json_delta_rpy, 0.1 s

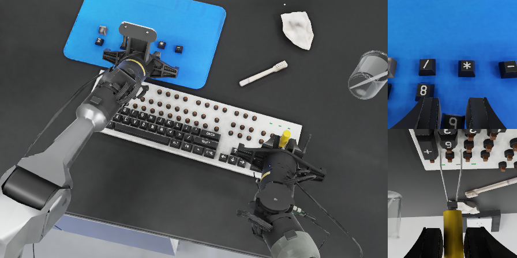R 455 -140 115, 79 -7 -60, 8 100 -1, 13. L 627 176 47, 73 -2 -68, -6 -100 -4, 16. Camera 114 -38 990, 36 8 -93, 21 -98 0

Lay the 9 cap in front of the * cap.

{"right": {"grip": 0.00}, "left": {"position": {"x": 0.5, "y": -0.4, "z": 0.9}, "rotation": {"roll": -0.1, "pitch": -0.2, "yaw": -0.2}, "grip": 0.00}}
